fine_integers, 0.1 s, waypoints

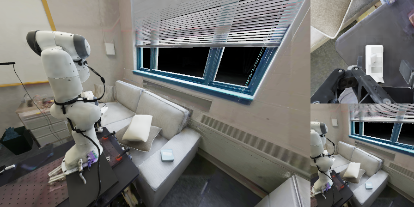R 117 238 373, 3 -16 -99, -62 -78 10, 61. Camera -26 -617 996, 65 62 -44, 71 -70 4
11655,23816,37333,28361,-9825,1173,6082

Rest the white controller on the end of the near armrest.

11237,24771,34893,28350,-10114,701,6132
